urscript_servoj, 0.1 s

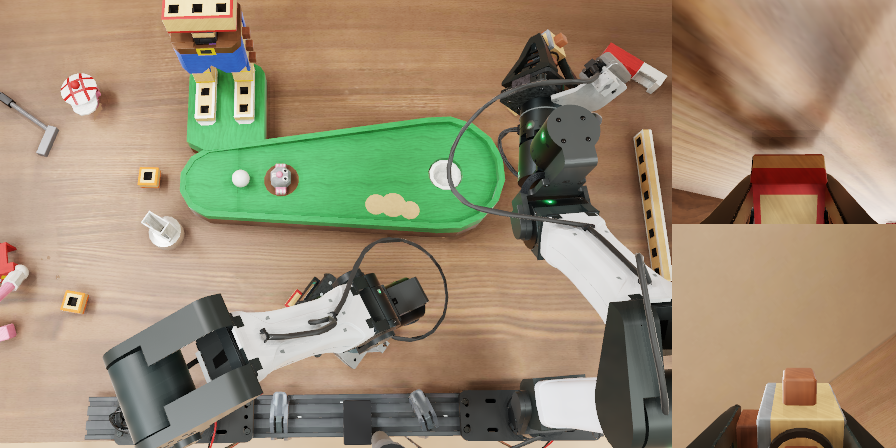R joints 4 90 41 46 13 39, 465 -253 241, 99 -15 -5, -14 -77 -63, 43. L joints -65 103 55 -59 -27 59, 161 82 31, 29 42 -86, -80 60 2, 31. Camera 32 22 907, 28 1 -96, -1 -100 -1
servoj([0.0744, 1.5655, 0.7138, 0.8046, 0.2204, 0.6784]) # right
rq_move(145) # right
servoj([-1.1378, 1.7919, 0.9546, -1.0240, -0.4625, 1.0242]) # left
rq_move(175) # left

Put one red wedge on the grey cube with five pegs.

servoj([0.0686, 1.5492, 0.7050, 0.8993, 0.1992, 0.6982]) # right
rq_move(178) # right
servoj([-1.1333, 1.7011, 1.0119, -1.0968, -0.4392, 0.9795]) # left
rq_move(206) # left
